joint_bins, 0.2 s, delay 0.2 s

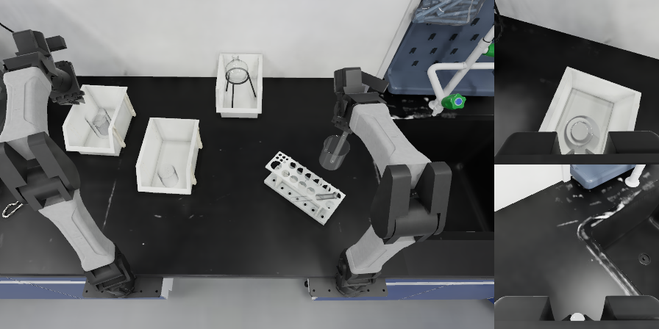R joints 4 94 77 -38 28 31, 398 -323 133, 54 -43 -72, -59 -80 3, 12. L joints 20 114 113 -51 4 1, 464 450 177, 61 15 -78, 29 -96 4, 13. Camera -141 -31 827, 52 0 -86, 0 -100 0

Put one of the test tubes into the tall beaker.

128 129 130 126 128 129 144 128 128 128 128 128 128 46
